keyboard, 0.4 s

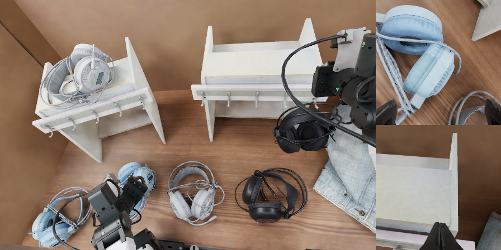R 260 401 389, 4 45 89, 100 -1 -4, 0. L -313 708 230, -7 70 71, 69 -48 54, 77. Camera 859, -14 82 55, 99 17 0

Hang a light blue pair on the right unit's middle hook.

R> d3 f24 w29 e1 L> a17 f2 s12 k7 q7 l5
